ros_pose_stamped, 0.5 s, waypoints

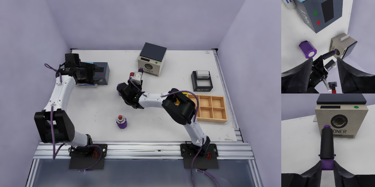R 392 37 81, 94 -23 -26, -25 -97 -4, 28. L 384 257 189, 59 -20 -78, 76 -16 62, 59. Camera -150 10 957, 47 1 -88, 0 -100 -1
right_pose: {position: {x: 0.3917, y: 0.0366, z: 0.0806}, orientation: {x: 0.785, y: -0.110, z: 0.606, w: 0.060}}
right_gripper: {position: 0.0276}
left_pose: {position: {x: 0.3839, y: 0.2568, z: 0.1891}, orientation: {x: 0.741, y: 0.584, z: 0.183, w: 0.277}}
left_gripper: {position: 0.0587}

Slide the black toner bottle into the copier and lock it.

right_pose: {position: {x: 0.4066, y: 0.0112, z: 0.0772}, orientation: {x: 0.777, y: -0.133, z: 0.607, w: 0.104}}
right_gripper: {position: 0.0000}
left_pose: {position: {x: 0.3839, y: 0.2570, z: 0.1890}, orientation: {x: 0.740, y: 0.584, z: 0.183, w: 0.277}}
left_gripper: {position: 0.0593}
